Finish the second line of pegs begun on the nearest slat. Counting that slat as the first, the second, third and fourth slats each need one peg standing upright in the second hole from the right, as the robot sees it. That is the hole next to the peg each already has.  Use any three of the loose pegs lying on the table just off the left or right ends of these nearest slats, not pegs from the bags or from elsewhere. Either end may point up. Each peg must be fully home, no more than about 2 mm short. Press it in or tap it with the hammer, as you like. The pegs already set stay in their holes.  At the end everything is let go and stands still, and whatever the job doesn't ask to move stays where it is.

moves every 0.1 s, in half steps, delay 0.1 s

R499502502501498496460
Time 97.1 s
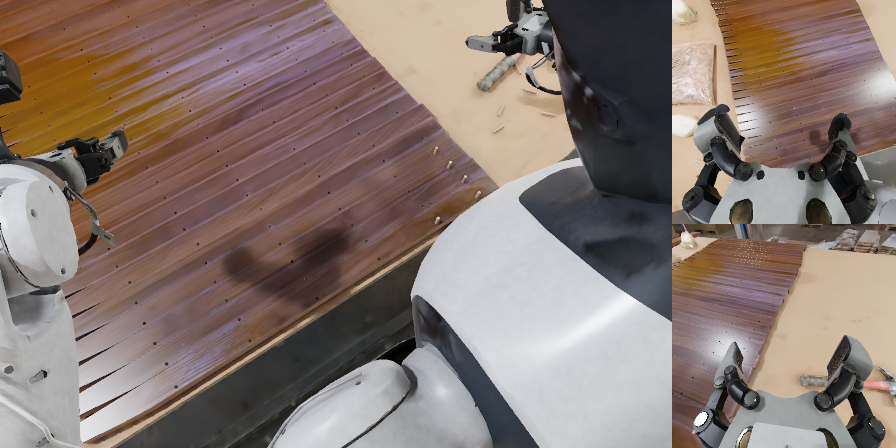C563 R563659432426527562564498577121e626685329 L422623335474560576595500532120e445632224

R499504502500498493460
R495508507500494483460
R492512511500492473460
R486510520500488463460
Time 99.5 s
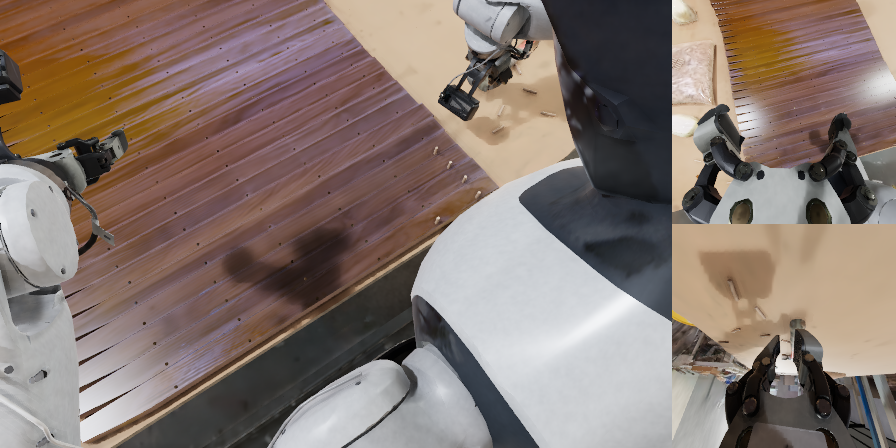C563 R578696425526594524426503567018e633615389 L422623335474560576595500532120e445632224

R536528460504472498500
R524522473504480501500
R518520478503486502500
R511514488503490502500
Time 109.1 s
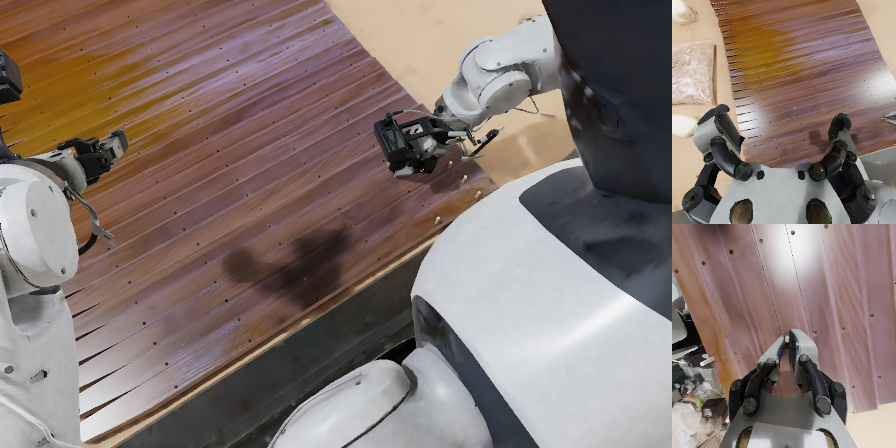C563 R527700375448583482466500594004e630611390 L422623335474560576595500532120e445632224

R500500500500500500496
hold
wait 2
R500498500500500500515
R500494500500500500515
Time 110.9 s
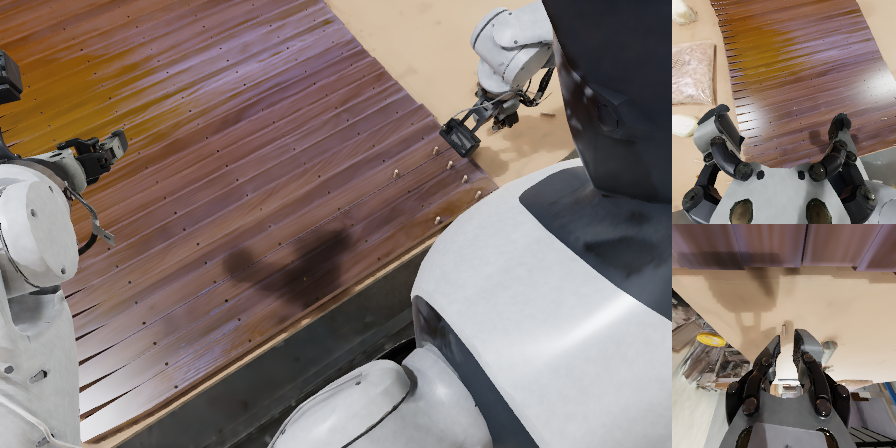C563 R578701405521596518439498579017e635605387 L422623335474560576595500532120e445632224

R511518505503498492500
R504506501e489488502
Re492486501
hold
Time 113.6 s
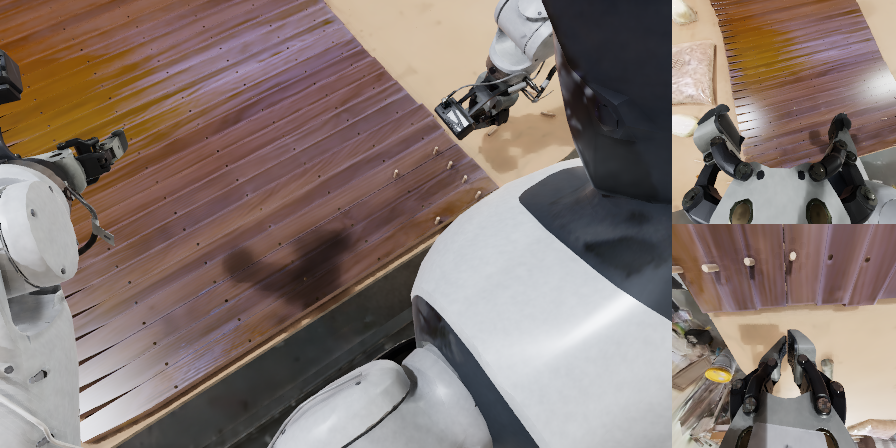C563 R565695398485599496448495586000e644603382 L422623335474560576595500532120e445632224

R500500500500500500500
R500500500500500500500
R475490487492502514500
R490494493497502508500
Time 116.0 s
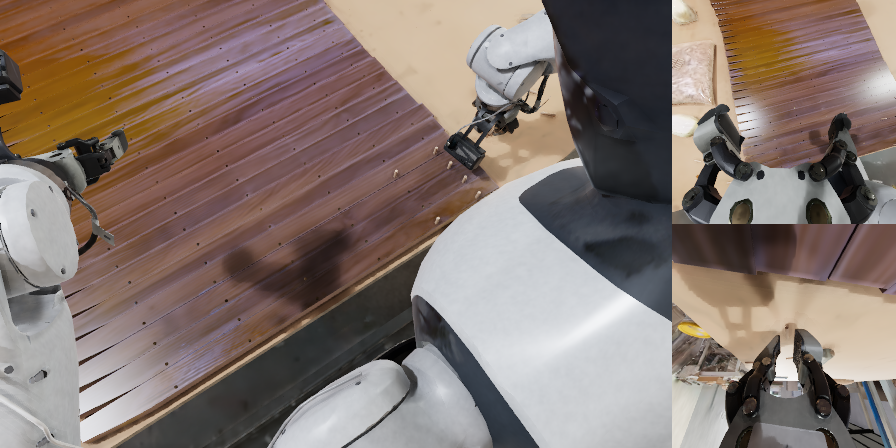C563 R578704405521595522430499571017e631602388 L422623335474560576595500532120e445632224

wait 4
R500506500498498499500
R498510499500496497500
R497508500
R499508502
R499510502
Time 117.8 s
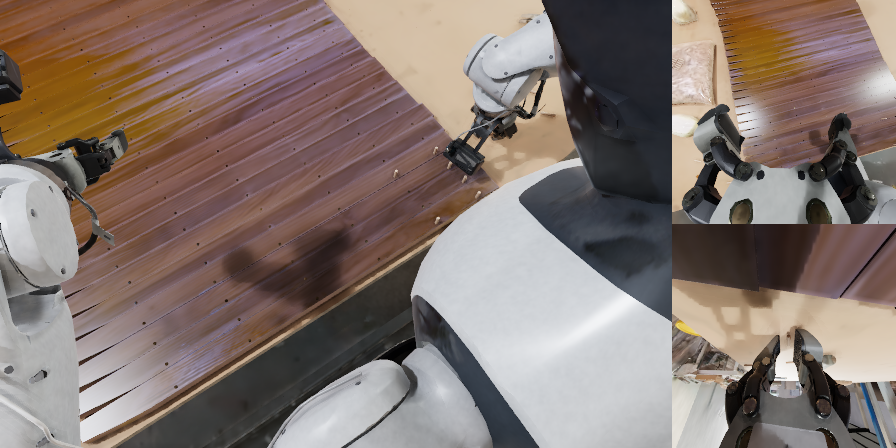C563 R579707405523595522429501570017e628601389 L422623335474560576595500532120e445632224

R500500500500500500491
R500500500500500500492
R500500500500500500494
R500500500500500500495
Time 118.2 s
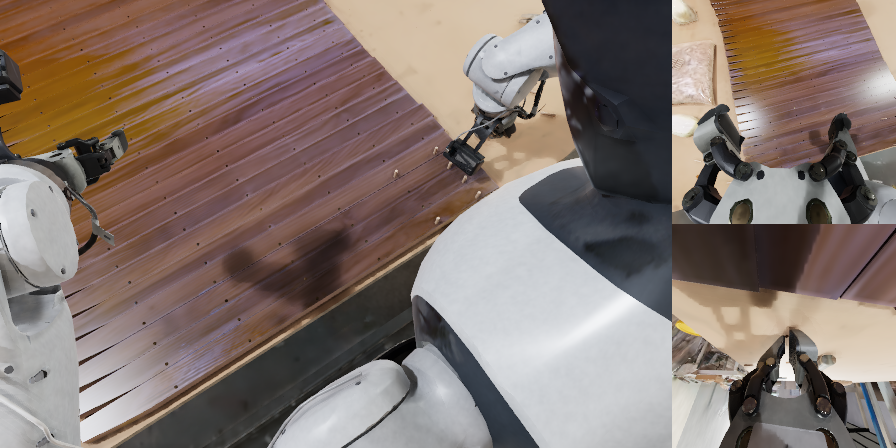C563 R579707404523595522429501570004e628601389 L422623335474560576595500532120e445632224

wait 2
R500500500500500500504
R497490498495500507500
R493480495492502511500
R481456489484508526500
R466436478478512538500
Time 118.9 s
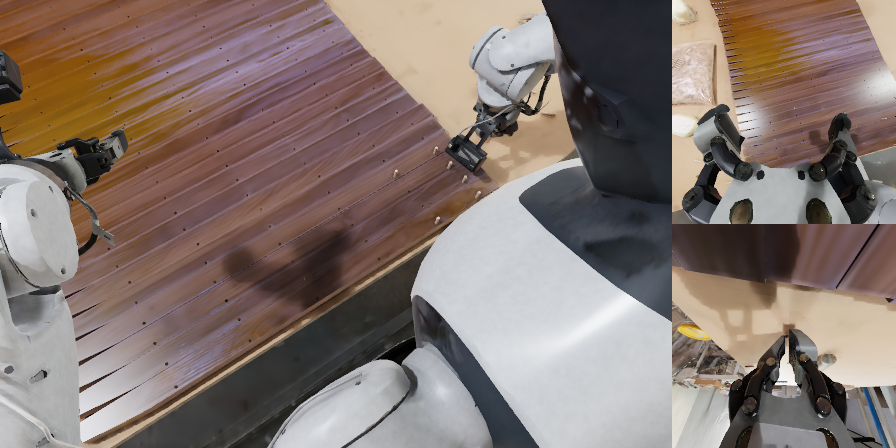C563 R578704403517597516430500571004e633601387 L422623335474560576595500532120e445632224

R447430467475516549500
R432432454472516553500
R426444445469516554500
R423454442469516554500
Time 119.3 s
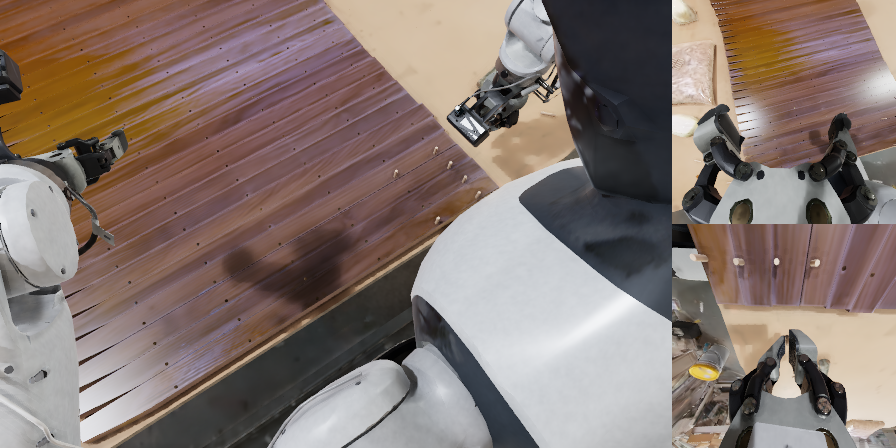C563 R566692394483599495439493579004e649605379 L422623335474560576595500532120e445632224

R421468438467516553500
R421476436466516554500
R425490434467516553500e524544480
R426500432467516550500
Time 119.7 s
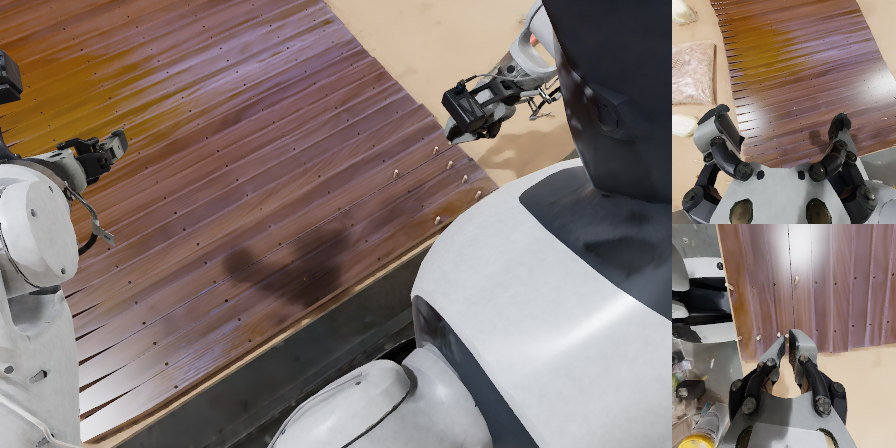C563 R549685381444580478452491587004e656612375 L422623335474560576595500532120e445632224

R435518436467514546500
R446532444472512539500
R468544459477508528500
R481546472482506522500
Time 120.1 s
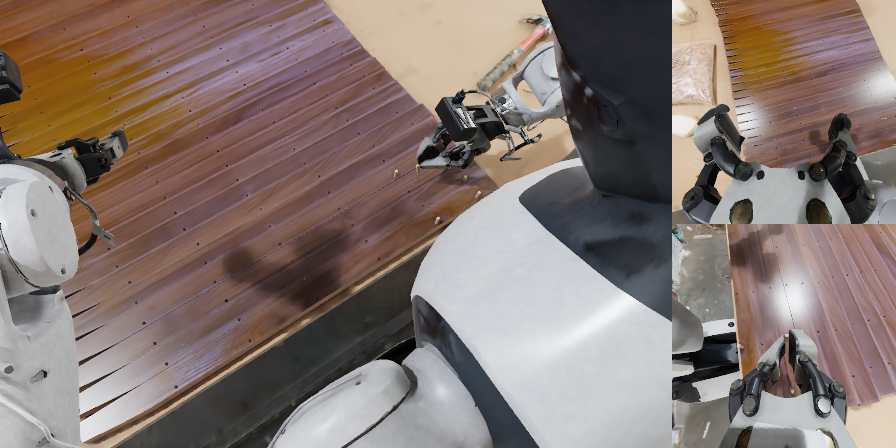C563 R535687369419551471464495593004e655617376 L422623335474560576595500532120e445632224

R492536487488506513500
R499528492493502507500
R500514500
R502508501e502510497
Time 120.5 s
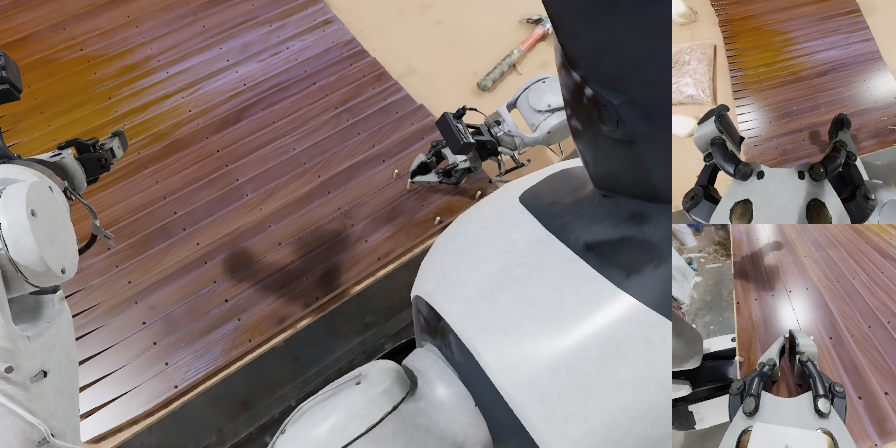C563 R533692367414540470467499594004e651619379 L422623335474560576595500532120e445632224

hold
hold
hold
hold
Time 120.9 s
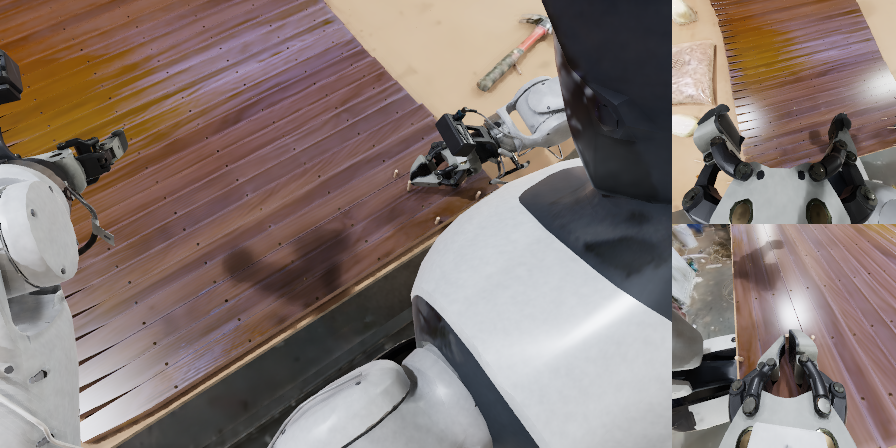C563 R533693367414540470467499594003e651620379 L422623335474560576595500532120e445632224

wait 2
R503504502497502505507
R508508503495502511500
R508510503496502509500
R504512501
R501508498
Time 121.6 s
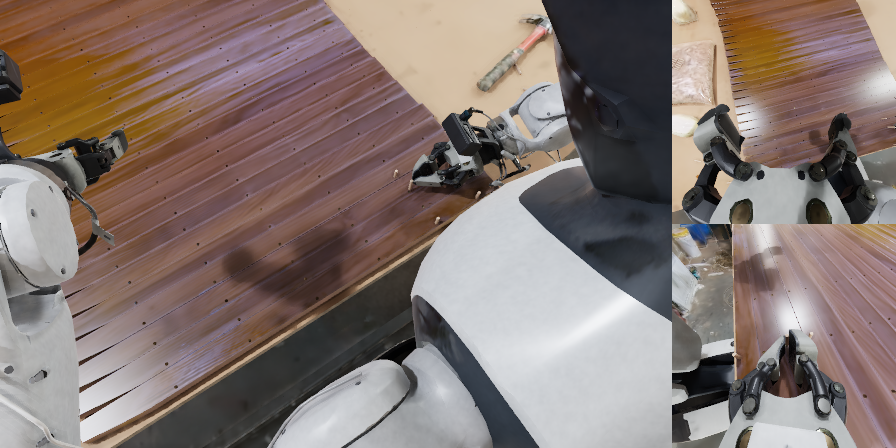C563 R534694367411534470468500595004e651621379 L422623335474560576595500532120e445632224

R500510497
R498510499
R501510498
R501508498
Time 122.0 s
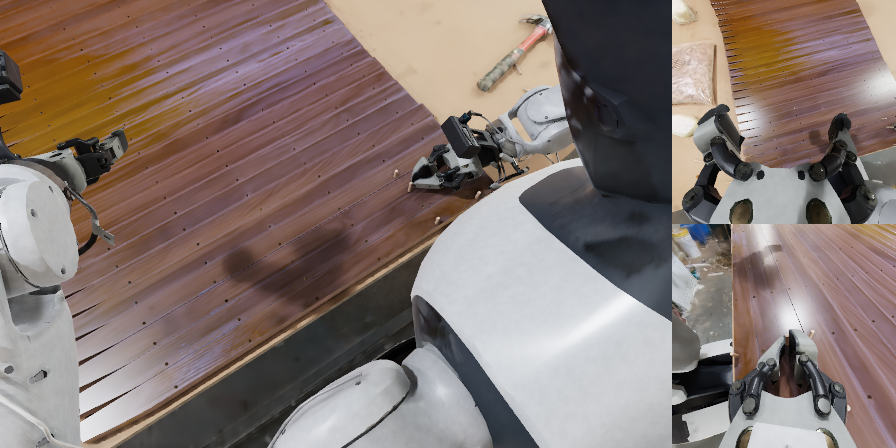C563 R534695367411534470468500595004e650622379 L422623335474560576595500532120e445632224

R500508500
R500508500
R503506500
R503504500
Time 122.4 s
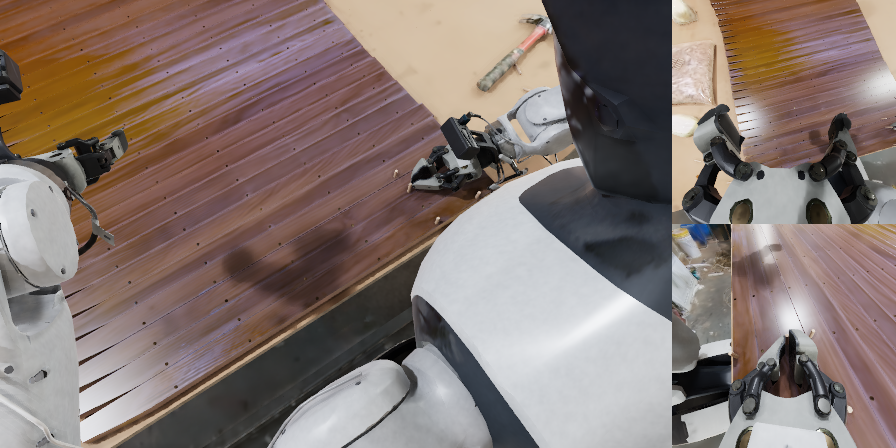C563 R533696367411534470468500595004e650622380 L422623335474560576595500532120e445632224

R503504500
R501504498
R501504498
R500500500
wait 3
R500498500502500494514
R500496500505500486508
R499496502509500477500
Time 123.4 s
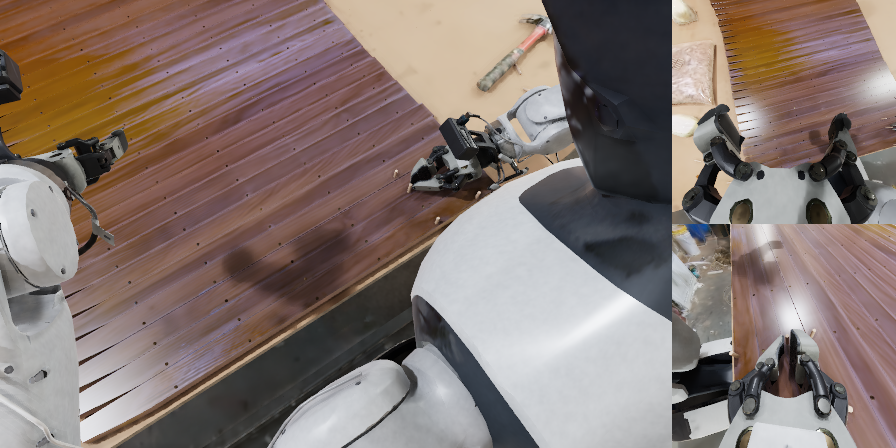C563 R534696367412538470468500595010e650621380 L422623335474560576595500532120e445632224

R497496500511500471500
R496494499511498471500
R494492498513498472500
R491492499513498472500
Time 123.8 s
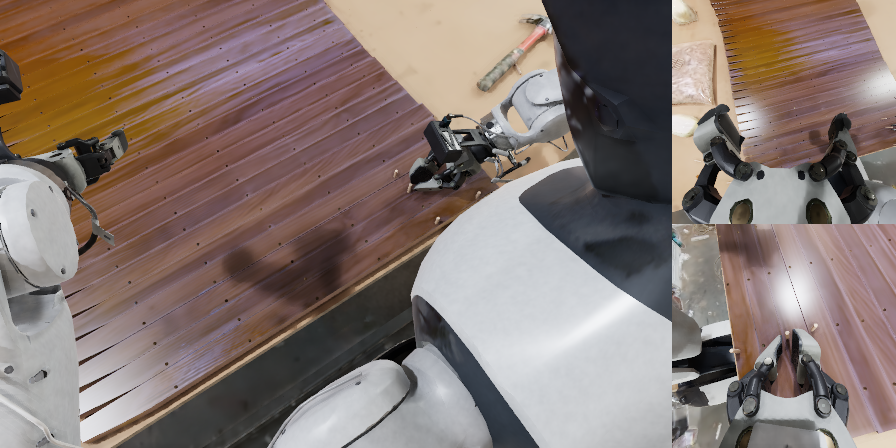C563 R534698367423559474468501595012e650618380 L422623335474560576595500532120e445632224

R489492495511498471500
R490494497513498472500
R491494496513496472500e455488525
R492496497510496475500e460492521
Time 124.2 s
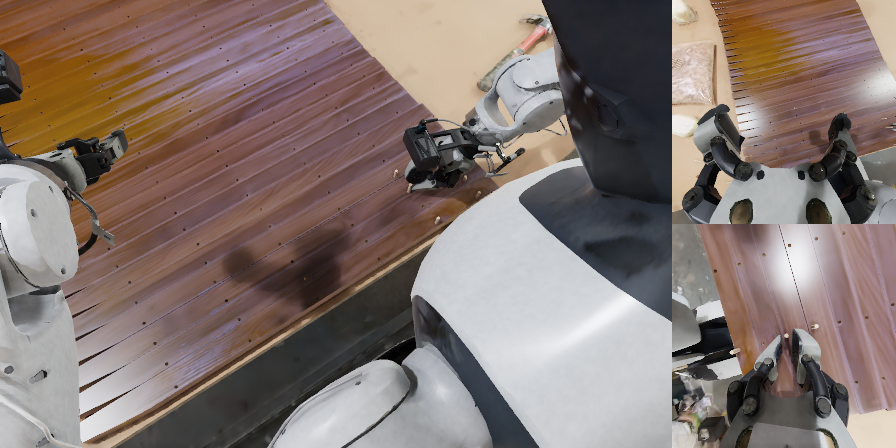C563 R534699368439577479468500595012e643614384 L422623335474560576595500532120e445632224

R492494494507498483500
R493496495503498492500
R492494497
R496496499500500500488
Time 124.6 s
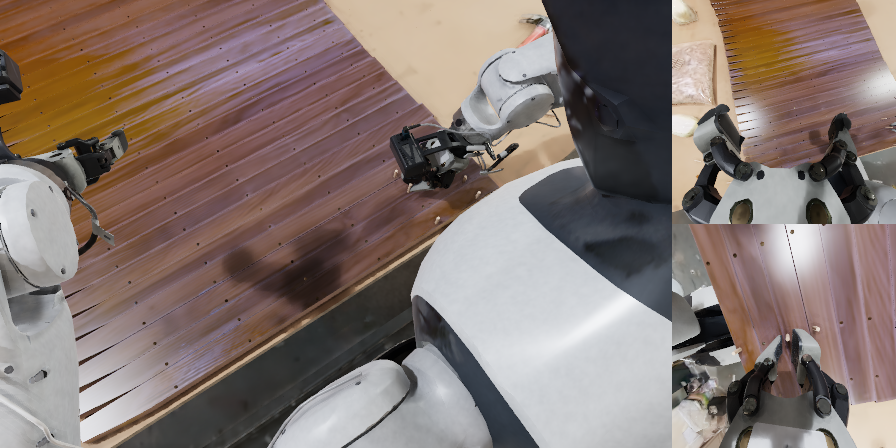C563 R534699367449584482467500594012e637613387 L422623335474560576595500532120e445632224

R497498500500500500488
R497502500
R497504500
R498508499
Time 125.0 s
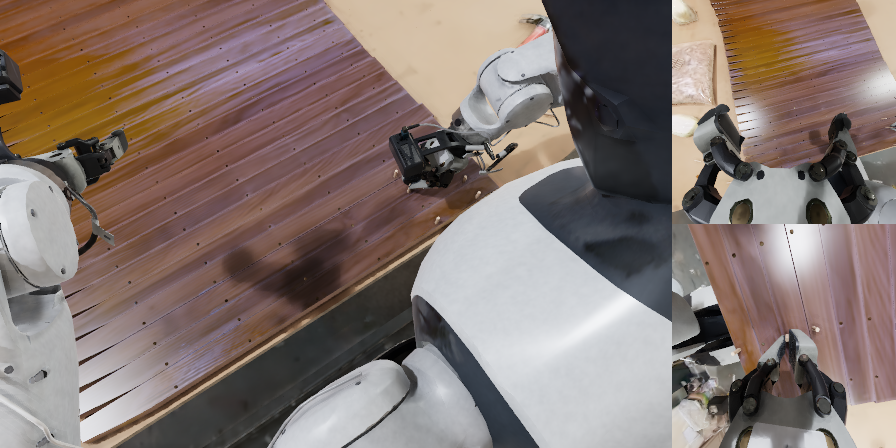C563 R533699367449584482467500594004e637613387 L422623335474560576595500532120e445632224

R501512498
R504514498
R506514499
R503508500
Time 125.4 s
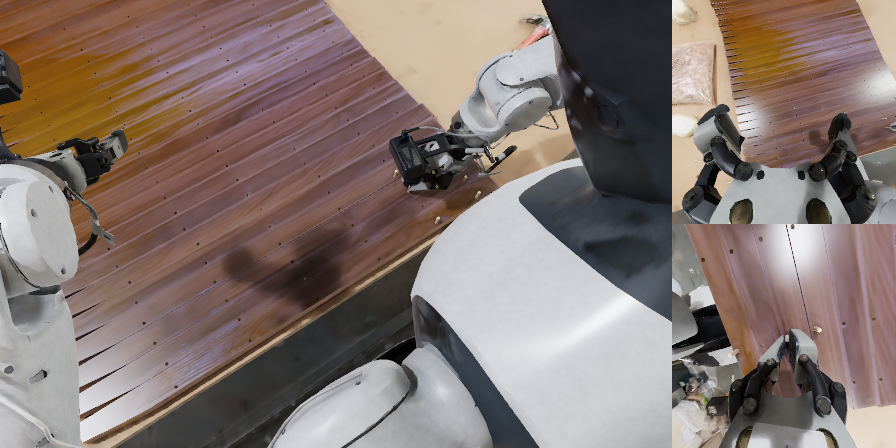C563 R534700367449584482467500594004e637614387 L422623335474560576595500532120e445632224

R506510499
R506512499
R508514499
R510518497
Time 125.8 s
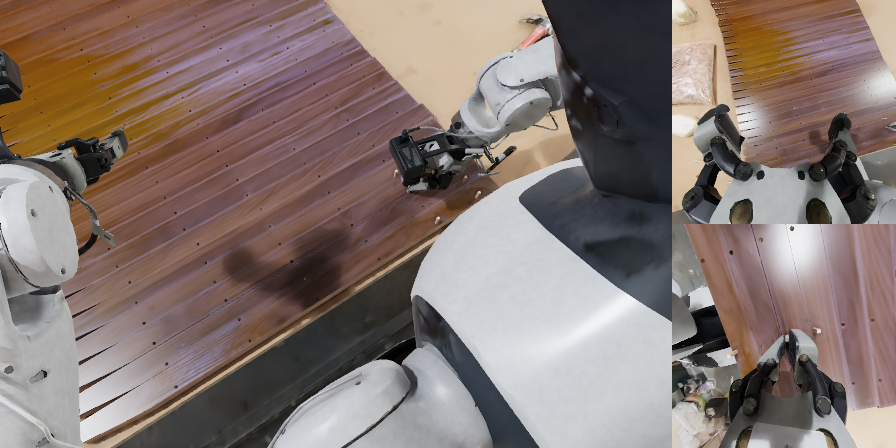C563 R533700367448583482467499594004e637614387 L422623335474560576595500532120e445632224

R500500500500500500497
hold
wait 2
R500498500500500500515
R500494500500500500515
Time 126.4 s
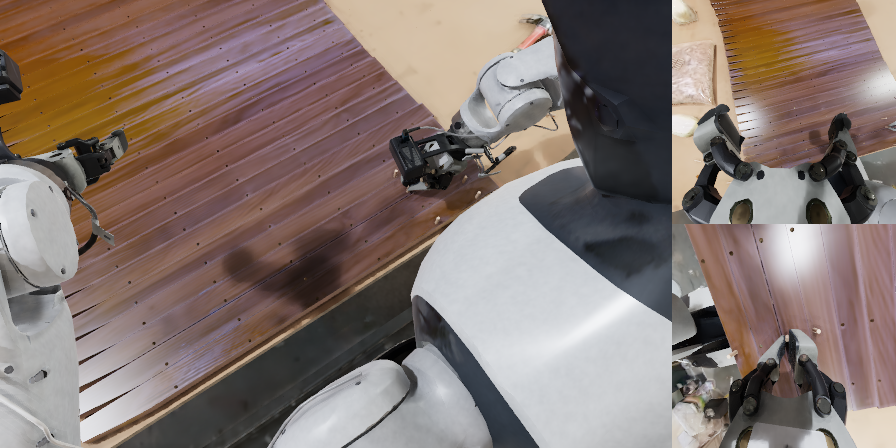C563 R533700367447583482466499594005e637614387 L422623335474560576595500532120e445632224

R505474503500502497511
R507454505500504493500
R519434526502510487500
R535426544501514481500
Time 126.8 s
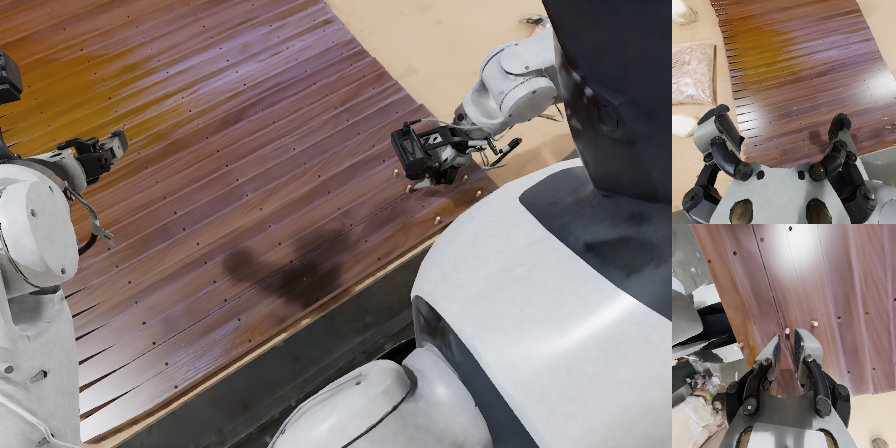C563 R536695368452586483469502595017e639612386 L422623335474560576595500532120e445632224

R560432575501520474500
R580442597502524470500
R591462610502526467500e533506482
R594476609502526467500e521512488
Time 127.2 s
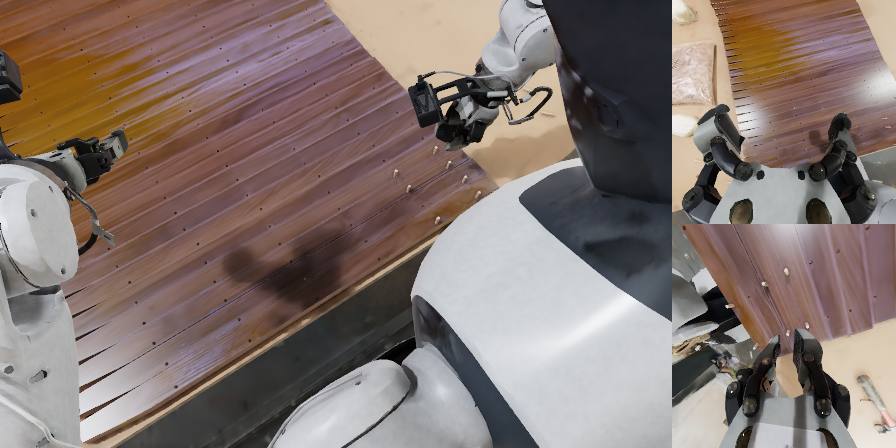C563 R552684384472595488485508599017e645607383 L422623335474560576595500532120e445632224

R595496605500528466500
R596504606500526466500
R599514606500526466500
R600522604500528463500
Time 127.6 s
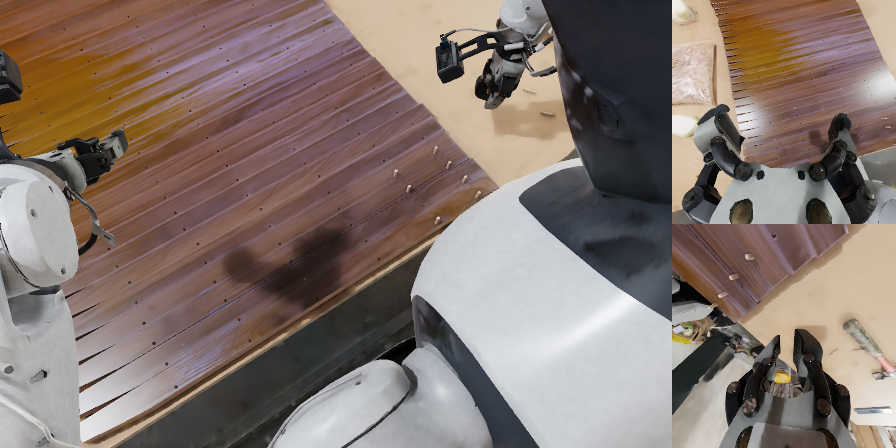C563 R573684405496600491506509599017e646608382 L422623335474560576595500532120e445632224

R597536599500526463500
R593546594498524464500
R578554576498522469500
R565558564500520473500
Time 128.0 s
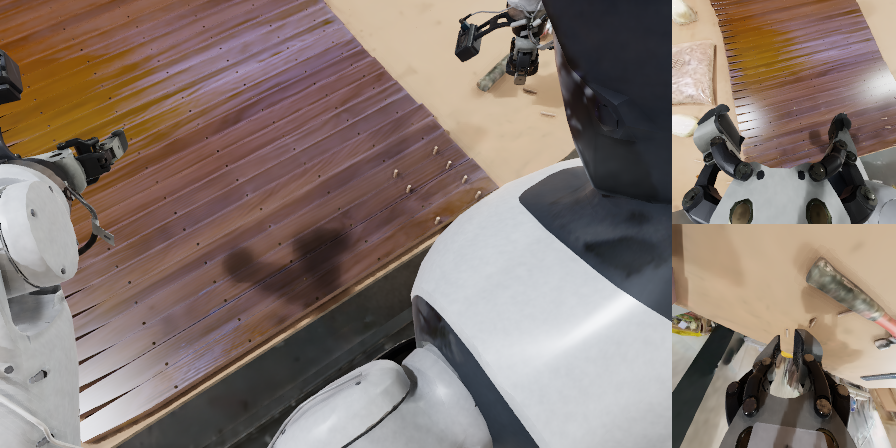C563 R592691425520597489525505597017e638608386 L422623335474560576595500532120e445632224

R546558543499514477500
R531556529500512480500e439502520
R514540515501508488500e448492514
R512522511501504491500
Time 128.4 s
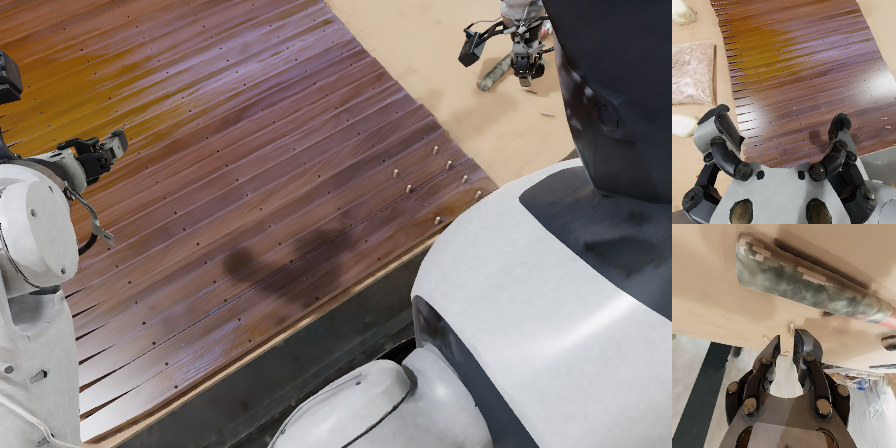C563 R601702433533593486536502593017e628609390 L422623335474560576595500532120e445632224

R503508507
R499506502
hold
hold
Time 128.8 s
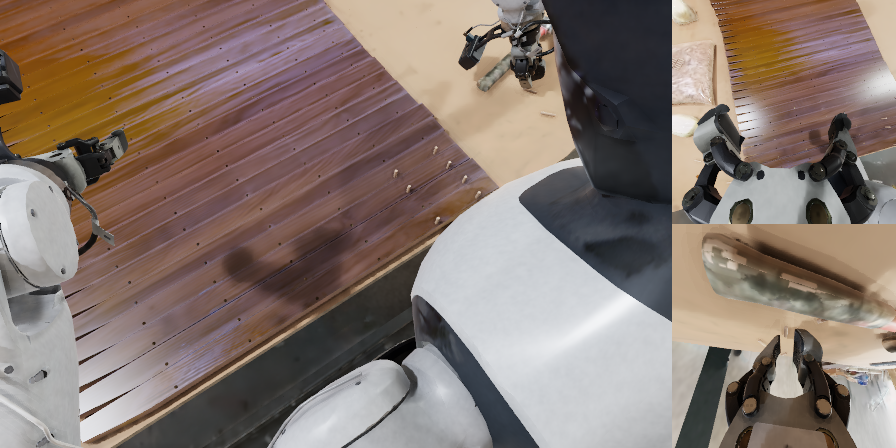C563 R602704434535592486537500593017e624609391 L422623335474560576595500532120e445632224

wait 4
R497504498499502502500
R496510499499504502500
R497508500
R497506500e482482502
R497508500e479478502
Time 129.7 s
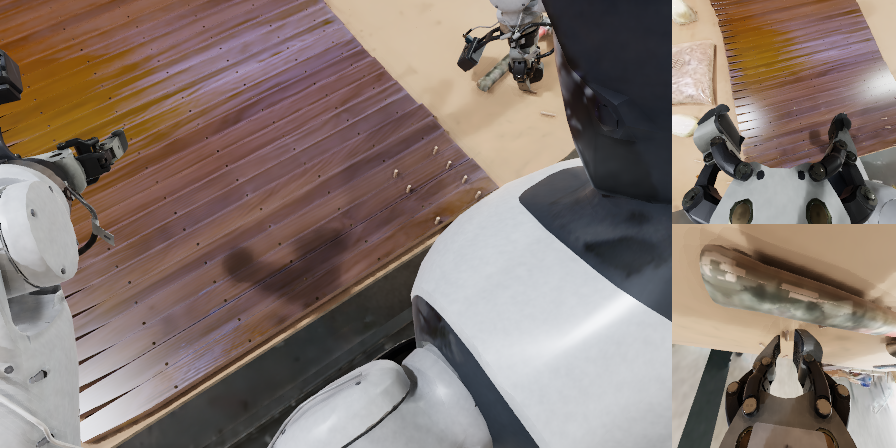C563 R601706434534593484539501592017e623610391 L422623335474560576595500532120e445632224

R505502503
R503504502
R499504502
R500506500e484486501
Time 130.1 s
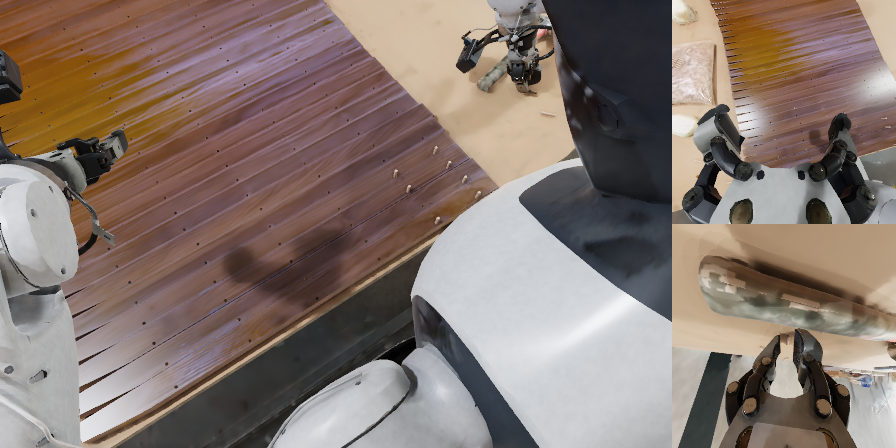C563 R601707434534593485539501592017e620607392 L422623335474560576595500532120e445632224

R500500500
hold
R498498499
R500500497
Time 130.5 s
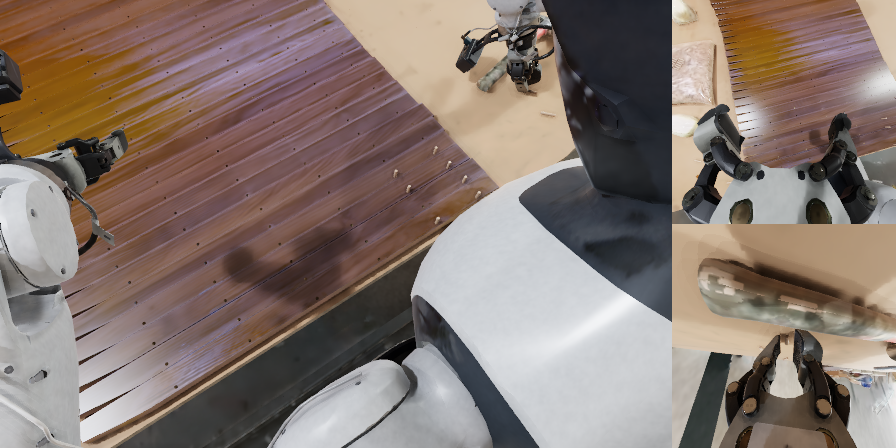C563 R601707434534593485539501592017e618606392 L422623335474560576595500532120e445632224

R501500498500500500494
R504500498500500500494
R504500498500500500491
R501500498500500500493e494492501
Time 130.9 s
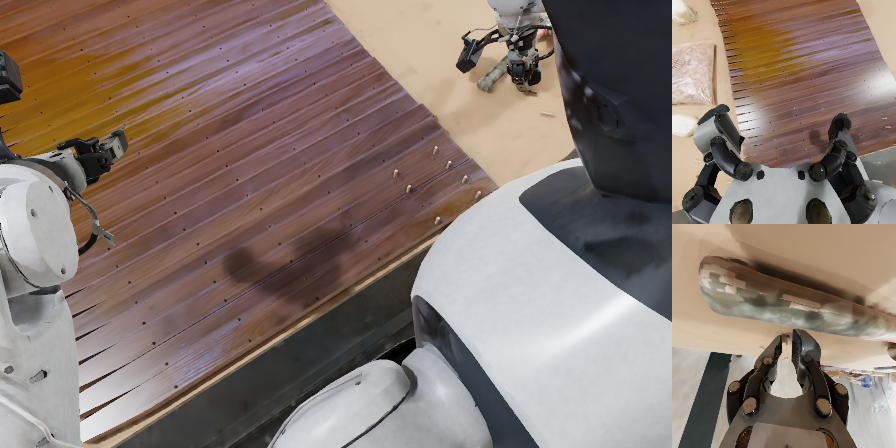C563 R601707434534593485539501592011e619606392 L422623335474560576595500532120e445632224

R500500500500500500494e493494500
hold
hold
hold
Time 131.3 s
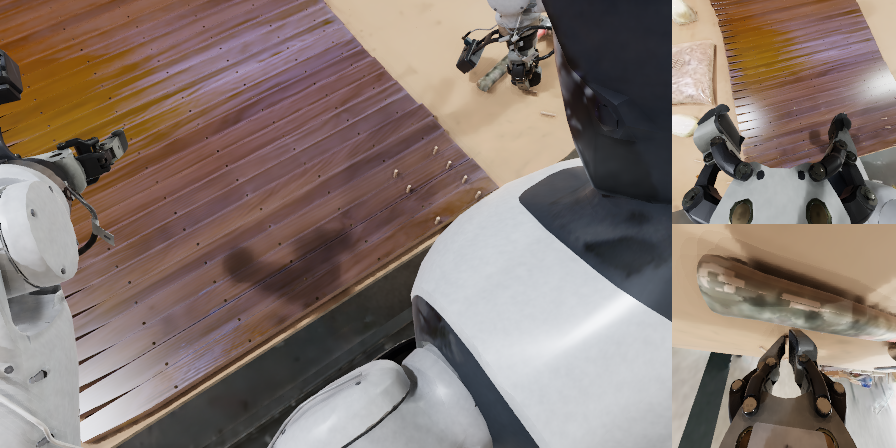C563 R601707434534593485539501592004e618605392 L422623335474560576595500532120e445632224

hold
R497492498501502496504
R495482497503504492500
R476466495505504486500
R460454494507506480500e437468499
R427448492508504479500e407468495
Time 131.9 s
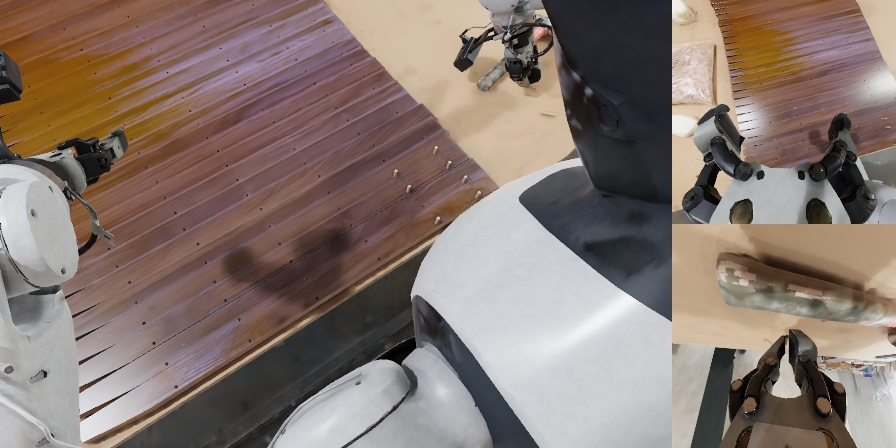C563 R599702432541590485542496591004e613603392 L422623335474560576595500532120e445632224

R413442494511504474500
R386450477512500484500
R369458460509496494500
R369464436506488512500
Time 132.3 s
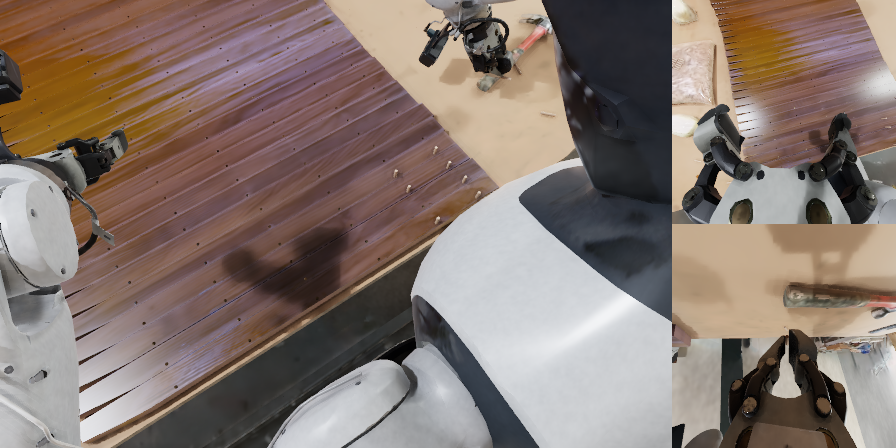C563 R579692428553584490543484589004e596597390 L422623335474560576595500532120e445632224

R379466425506482522500
R396474401502476538500
R408482388500472552500e557422479
R437484389496472556500e591438486
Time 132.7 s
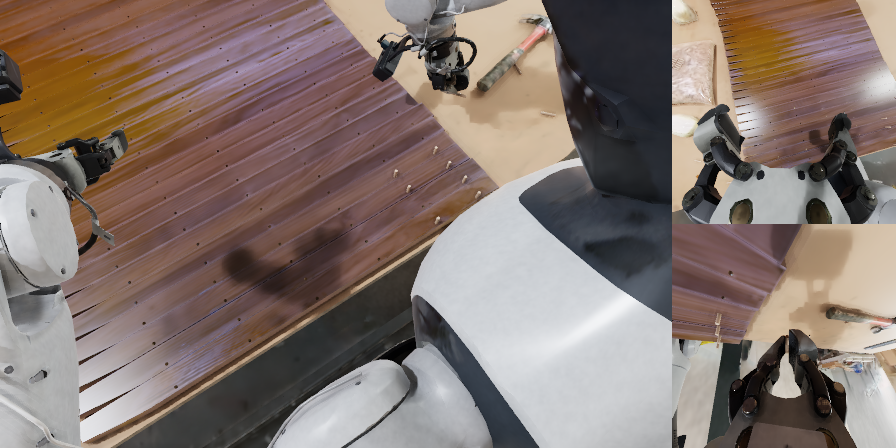C563 R555687411534594498533489594004e594587385 L422623335474560576595500532120e445632224

R454488396495472558500
R468494403496472561500
R475498408496474561500
R484502412494474560500
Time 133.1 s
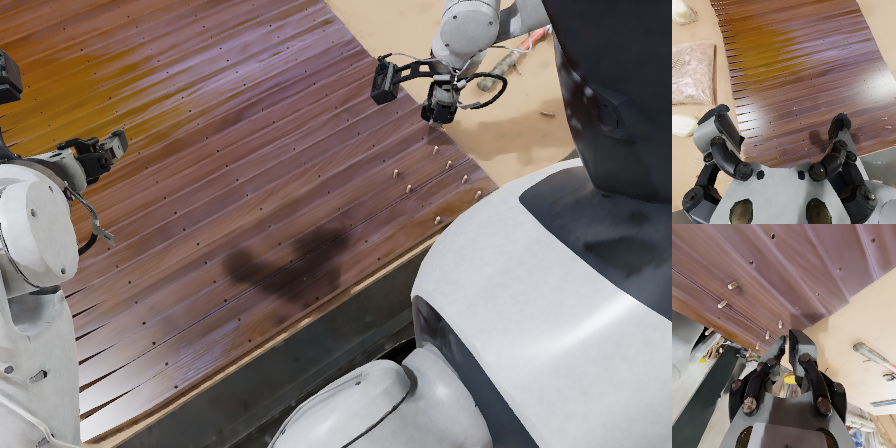C563 R544686391490600499515502599004e616582384 L422623335474560576595500532120e445632224

R491504417494476560500e633568492
R494506422492478559500e635590484
R495510425491478560500
R499514433492480556500
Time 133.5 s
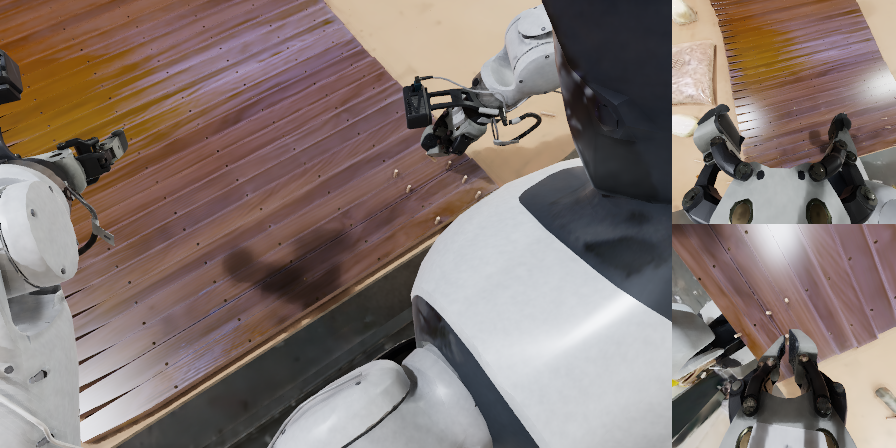C563 R541686375449585491493506600004e641594381 L422623335474560576595500532120e445632224

R502516440491482550500
R501518451491484543500
R502520460492486539500
R503522472494490533500e514536490
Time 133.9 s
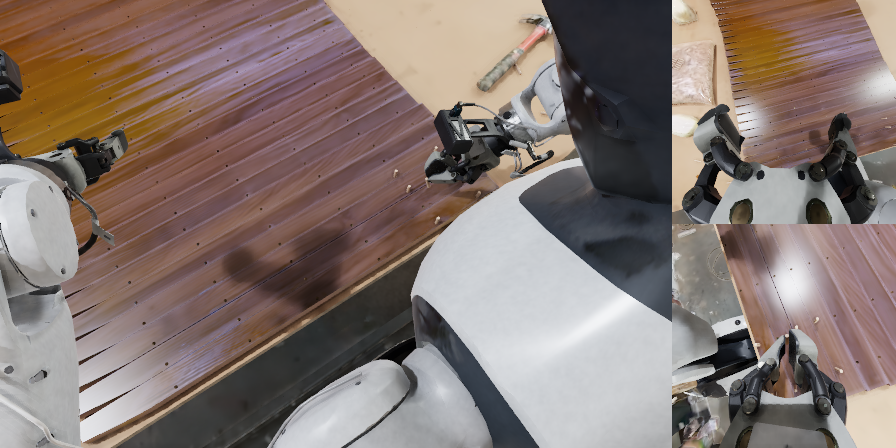C563 R539688364423560479476503597004e656610375 L422623335474560576595500532120e445632224

R504524478496492526500e499524502
R503522485496494522500
R503520490496494516500
R501516496499496509500
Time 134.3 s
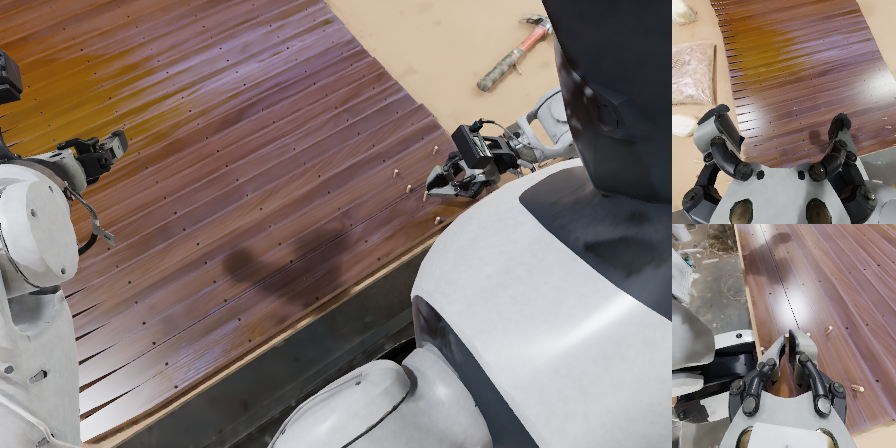C563 R539691359414543472469500595004e656614375 L422623335474560576595500532120e445632224

R501512498499498504500
R500506500
R500504503
hold
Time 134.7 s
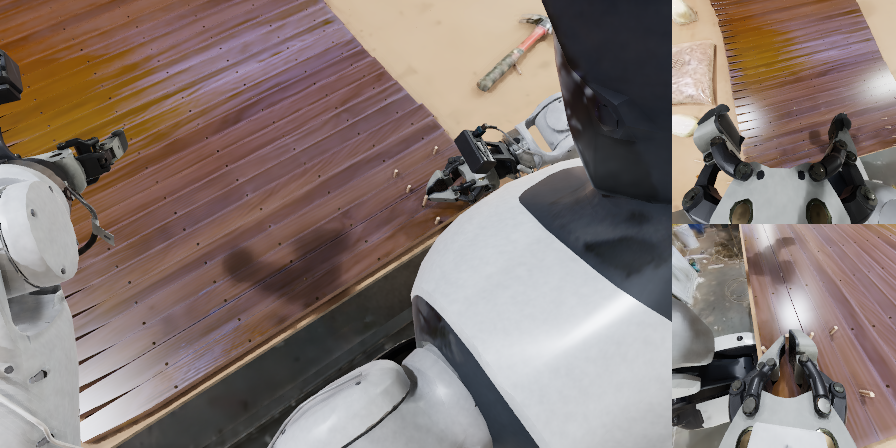C563 R539693359413540470467500594004e653614377 L422623335474560576595500532120e445632224

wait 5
R499506502502500501507
R500512503
R503514500
R503512500
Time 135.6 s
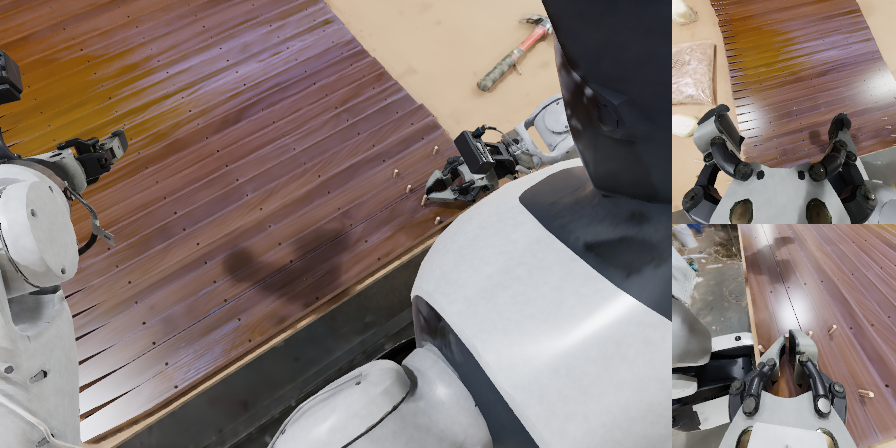C563 R539694359413539471468499595004e652614378 L422623335474560576595500532120e445632224

R501510498
R501510498
R501508498
R500506500
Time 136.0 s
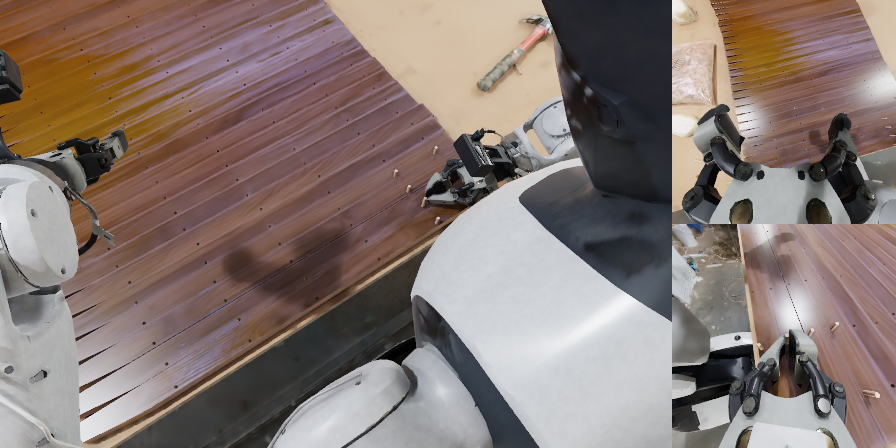C563 R539696359413539470467499595004e651615379 L422623335474560576595500532120e445632224

R502506501
hold
hold
hold
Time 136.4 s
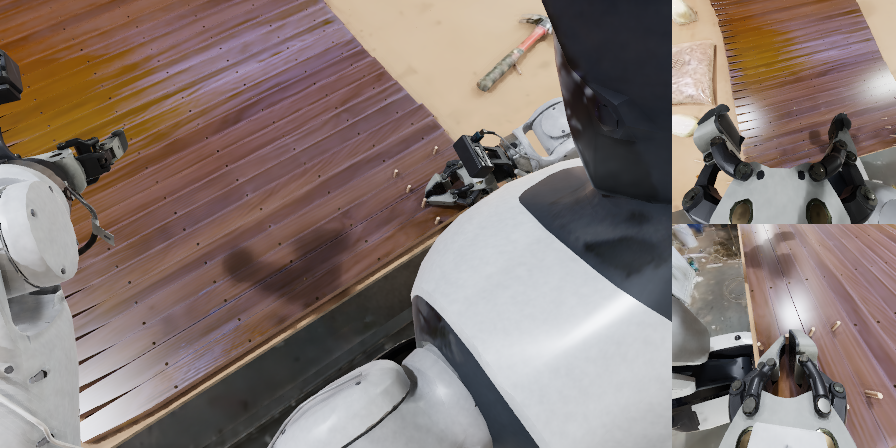C563 R539697359413539470467499595004e651615379 L422623335474560576595500532120e445632224

hold
R500500500501500491514
R500498500504500484508
R500498500508500479500
R498498496509498474500
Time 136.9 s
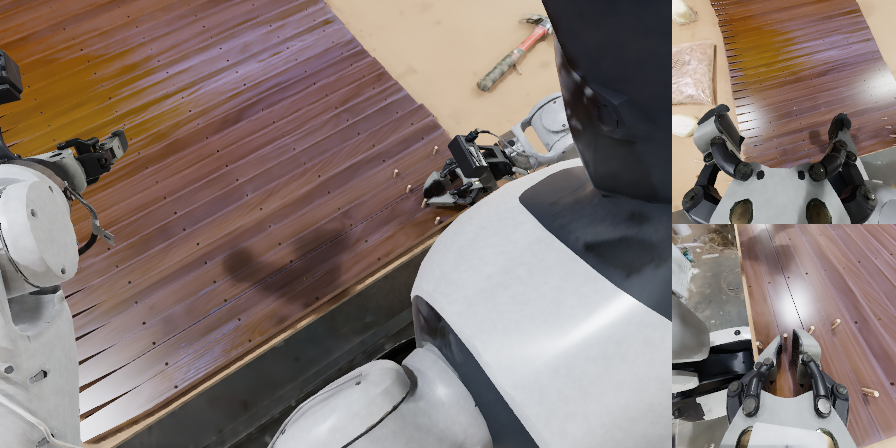C563 R539697360417548472468499595012e651613379 L422623335474560576595500532120e445632224

R496496495510498473500
R495494497510498473500
R493494495509498474500
R495496497510498475500e468478517
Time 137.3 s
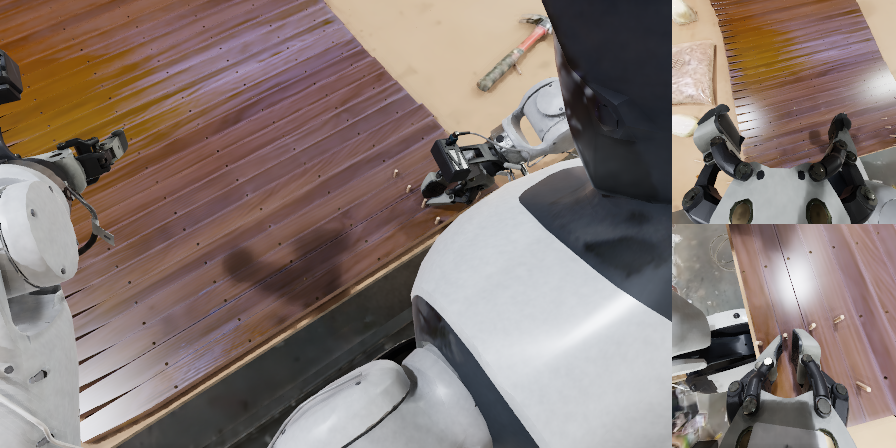C563 R540698360429566476468500595012e647608381 L422623335474560576595500532120e445632224

R497498493511496474500e463478518
R496498492510498473500
R496498492507498476500
R496496492507496480500
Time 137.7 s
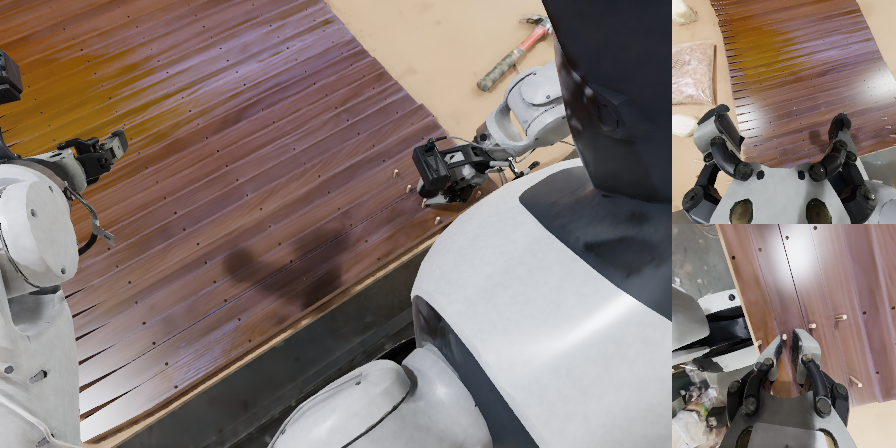C563 R540699360444581481468500595012e639603385 L422623335474560576595500532120e445632224

R496498495504496491500
R498498496
R501500498500500500488
R501500498500500500488
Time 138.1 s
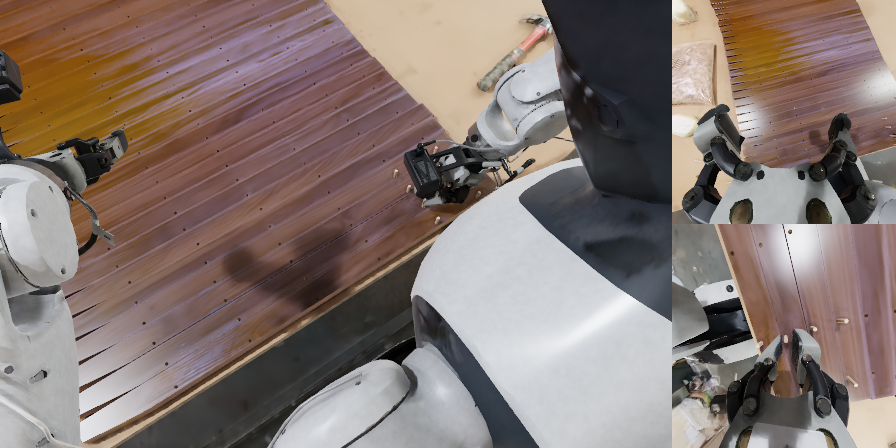C563 R539698360449584482467500594008e634600387 L422623335474560576595500532120e445632224

R502504497
R502508497
R502512497
R504514498
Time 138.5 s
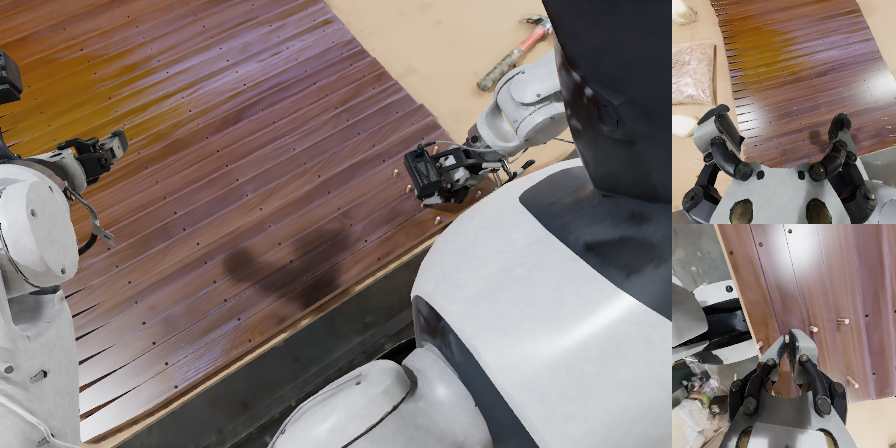C563 R539699359449584483467499594004e634601387 L422623335474560576595500532120e445632224

R507514497
R506510499
R506510499
R508512499
